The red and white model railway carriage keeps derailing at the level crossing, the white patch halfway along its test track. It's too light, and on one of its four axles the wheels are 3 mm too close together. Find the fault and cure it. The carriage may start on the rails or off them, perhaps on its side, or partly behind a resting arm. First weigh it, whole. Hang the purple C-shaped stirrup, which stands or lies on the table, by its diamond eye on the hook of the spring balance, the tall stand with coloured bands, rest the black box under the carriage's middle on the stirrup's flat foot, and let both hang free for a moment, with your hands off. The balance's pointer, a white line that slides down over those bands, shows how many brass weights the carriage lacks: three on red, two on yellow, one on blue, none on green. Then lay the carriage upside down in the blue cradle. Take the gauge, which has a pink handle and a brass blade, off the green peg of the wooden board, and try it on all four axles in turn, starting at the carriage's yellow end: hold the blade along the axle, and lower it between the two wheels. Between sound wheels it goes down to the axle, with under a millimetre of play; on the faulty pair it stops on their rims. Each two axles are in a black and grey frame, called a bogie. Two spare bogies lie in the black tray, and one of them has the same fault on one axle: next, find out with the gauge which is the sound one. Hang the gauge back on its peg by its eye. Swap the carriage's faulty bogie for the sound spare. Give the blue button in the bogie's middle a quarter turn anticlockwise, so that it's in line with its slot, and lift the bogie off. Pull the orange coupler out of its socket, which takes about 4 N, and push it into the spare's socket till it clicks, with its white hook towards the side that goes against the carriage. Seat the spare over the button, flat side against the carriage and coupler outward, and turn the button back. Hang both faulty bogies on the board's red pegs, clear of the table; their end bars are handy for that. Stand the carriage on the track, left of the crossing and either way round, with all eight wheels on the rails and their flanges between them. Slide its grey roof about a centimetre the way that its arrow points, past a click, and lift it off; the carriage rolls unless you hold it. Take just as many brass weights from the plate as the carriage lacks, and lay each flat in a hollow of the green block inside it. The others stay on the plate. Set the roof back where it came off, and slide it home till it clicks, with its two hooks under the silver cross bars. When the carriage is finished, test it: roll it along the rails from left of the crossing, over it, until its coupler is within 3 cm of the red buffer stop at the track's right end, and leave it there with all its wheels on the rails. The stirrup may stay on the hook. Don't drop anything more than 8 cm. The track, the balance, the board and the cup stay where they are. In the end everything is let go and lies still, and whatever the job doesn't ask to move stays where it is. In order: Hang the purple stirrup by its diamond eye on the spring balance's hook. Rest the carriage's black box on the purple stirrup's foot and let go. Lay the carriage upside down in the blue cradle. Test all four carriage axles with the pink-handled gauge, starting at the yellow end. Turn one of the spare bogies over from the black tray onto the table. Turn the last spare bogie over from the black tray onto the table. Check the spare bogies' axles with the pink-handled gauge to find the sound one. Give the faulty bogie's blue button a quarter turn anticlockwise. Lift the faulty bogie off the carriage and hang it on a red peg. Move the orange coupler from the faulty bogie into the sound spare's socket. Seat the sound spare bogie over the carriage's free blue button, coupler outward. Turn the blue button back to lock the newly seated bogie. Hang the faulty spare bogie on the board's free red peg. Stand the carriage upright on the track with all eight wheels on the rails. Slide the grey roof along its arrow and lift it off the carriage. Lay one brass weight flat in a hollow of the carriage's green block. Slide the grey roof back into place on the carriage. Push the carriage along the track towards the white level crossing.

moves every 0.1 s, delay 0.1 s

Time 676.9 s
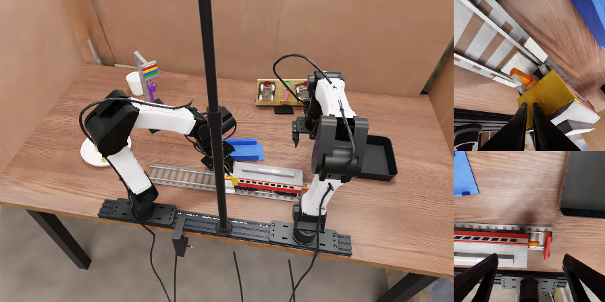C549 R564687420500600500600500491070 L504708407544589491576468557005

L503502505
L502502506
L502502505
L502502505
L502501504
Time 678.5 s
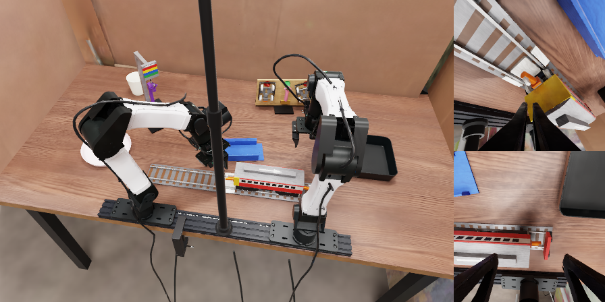C549 R564687420500600500600500491070 L497702409541591492575471559025

L486468503501503497525
L490474503501502497506
L494485501501502497500
L496492500501502497500
L498495498
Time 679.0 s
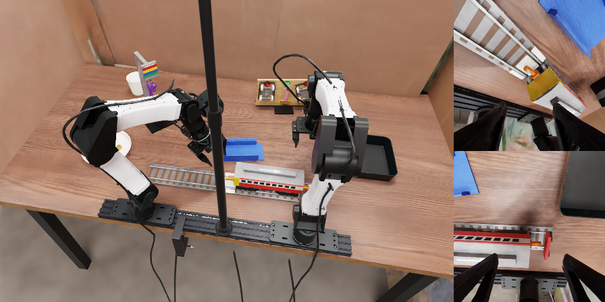C549 R564687420500600500600500491070 L493694411542591493576470558049

L498496498
L498496498
L498496498
L498497498
L498499498
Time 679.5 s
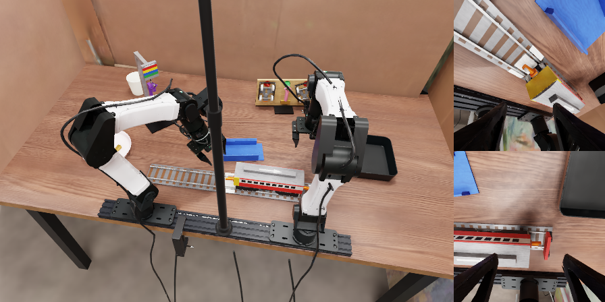C549 R564687420500600500600500491070 L493693411543590493575468557049

L498501499
L498501499
L499502499
hold
L499502499
L499502499
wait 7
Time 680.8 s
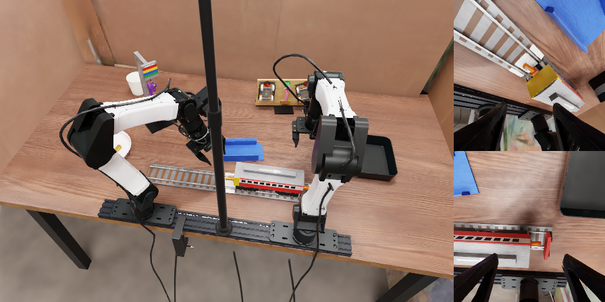C549 R564687420500600500600500491070 L493693410544590493576468557049

hold
hold
hold
hold
hold
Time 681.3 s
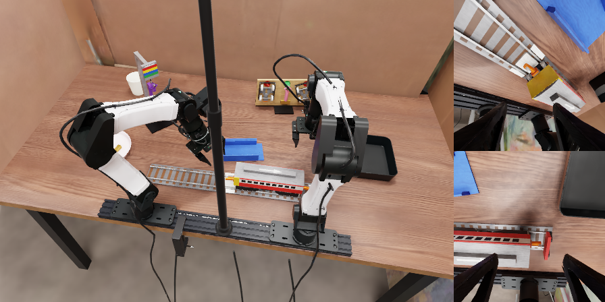C549 R564687420500600500600500491070 L493693410543590493576468557049

hold
hold
hold
hold
hold
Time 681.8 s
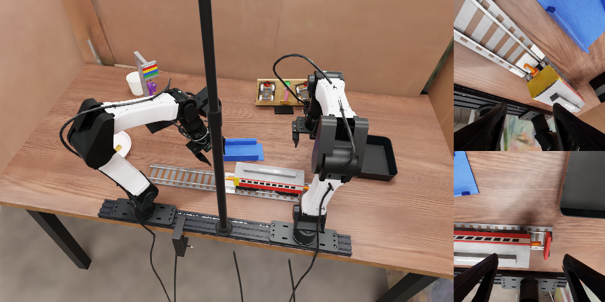C549 R564687420500600500600500491070 L493693410543590493576468557049

hold
hold
hold
